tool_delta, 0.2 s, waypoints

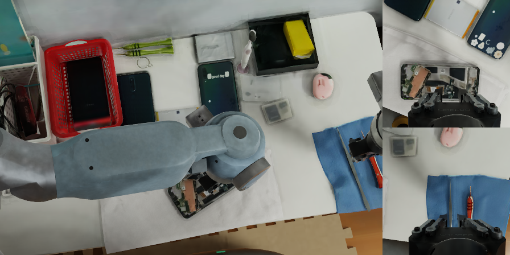R 319 1000 231, 0 100 0, 96 0 28, 19. L 57 1038 191, 0 100 1, 82 0 57, 29. Camera 1054, 0 96 28, 100 0 0

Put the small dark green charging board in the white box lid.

R500498487500500499502 L499500500500500501499
